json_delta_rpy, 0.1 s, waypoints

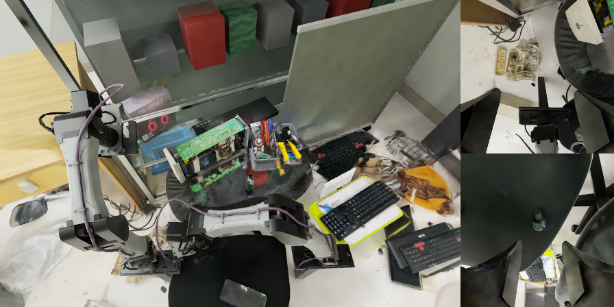R 45 73 26, -1 1 -100, 94 34 -1, 47. L 271 354 298, 48 0 -88, 2 -100 2, 87. Camera -184 8 929, 57 0 -82, -3 -100 -2

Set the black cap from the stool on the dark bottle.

{"right": {"position": {"x": 1.5, "y": -2.6, "z": 2.2}, "rotation": {"roll": -0.8, "pitch": -0.1, "yaw": -0.2}, "grip": 0.53}}
